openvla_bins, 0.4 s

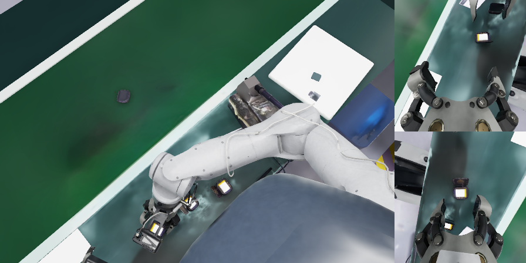R -116 272 913, -24 71 66, -88 -45 16, 68. L -234 354 881, 26 -54 80, 90 43 0, 120. Camera 1017, 0 -34 -94

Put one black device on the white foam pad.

127 131 134 128 128 128 142 130 124 134 128 128 128 255
